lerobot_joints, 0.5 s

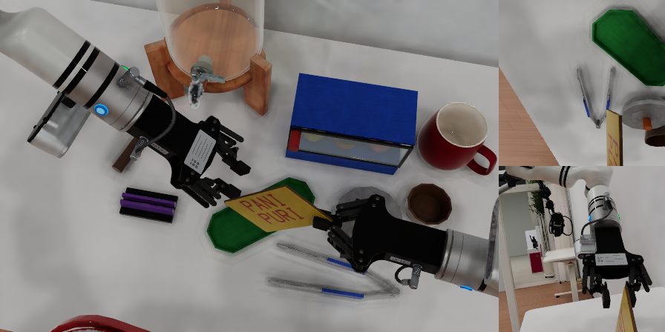R joints 10 95 -110 -55 -43 -78 67, 296 -92 189, 21 97 -15, 97 -23 -11, 3. L joints -65 -80 157 49 22 71 -259, 327 20 211, -23 -77 -60, 97 -22 -10, 26. Camera 115 -27 754, 39 5 -92, 12 -99 0
{"right_j1.pos": 10.1, "right_j2.pos": 94.8, "right_j3.pos": -110.3, "right_j4.pos": -55.1, "right_j5.pos": -43.3, "right_j6.pos": -77.8, "right_j7.pos": 66.9, "right_grip.pos": 6, "left_j1.pos": -65.4, "left_j2.pos": -79.6, "left_j3.pos": 156.7, "left_j4.pos": 48.6, "left_j5.pos": 21.7, "left_j6.pos": 70.6, "left_j7.pos": -259.5, "left_grip.pos": 45}

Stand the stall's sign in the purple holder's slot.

{"right_j1.pos": 10.0, "right_j2.pos": 94.8, "right_j3.pos": -110.2, "right_j4.pos": -55.5, "right_j5.pos": -43.1, "right_j6.pos": -77.8, "right_j7.pos": 66.9, "right_grip.pos": 0, "left_j1.pos": -65.4, "left_j2.pos": -80.0, "left_j3.pos": 156.8, "left_j4.pos": 49.5, "left_j5.pos": 21.9, "left_j6.pos": 69.3, "left_j7.pos": -259.8, "left_grip.pos": 43}
